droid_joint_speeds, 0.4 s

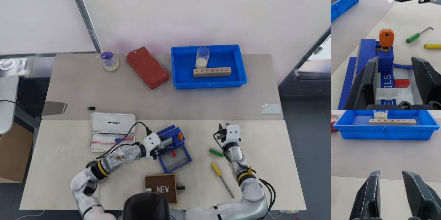R joints -69 -93 104 1 103 -25 -1, 367 -311 127, 94 3 -34, 3 -100 0, 24. L joints -60 42 -46 -15 -68 39 -6, 298 -73 156, 32 -86 -38, -93 -36 3, 37. Camera 36 -45 1039, 42 -3 -91, -7 -100 0

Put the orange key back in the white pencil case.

[0.01, 0.01, 0.00, -0.02, -0.01, 0.00, -0.02, 0.70, -0.01, -0.03, -0.03, 0.02, 0.02, -0.01, 0.02, 0.55]
